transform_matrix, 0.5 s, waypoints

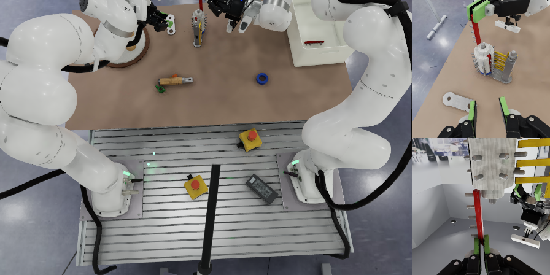R 622 -8 193, 32 94 14, -95 32 0, 8. L 550 137 153, 33 -63 -71, -89 -46 0, 40. Camera -219 21 1083, 29 -1 -96, -6 -100 -1
right matrix: 0.039 -0.948 0.315 0.622 0.131 0.318 0.939 -0.008 -0.991 0.005 0.136 0.193; gripper: 0.008
left matrix: 0.322 -0.888 0.328 0.550 -0.628 -0.459 -0.628 0.137 0.709 -0.003 -0.706 0.153; gripper: 0.040

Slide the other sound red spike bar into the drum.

right matrix: 0.058 -0.901 0.431 0.622 0.136 0.435 0.890 -0.007 -0.989 0.007 0.148 0.193; gripper: 0.000
left matrix: 0.321 -0.889 0.328 0.550 -0.628 -0.459 -0.628 0.137 0.709 -0.004 -0.706 0.152
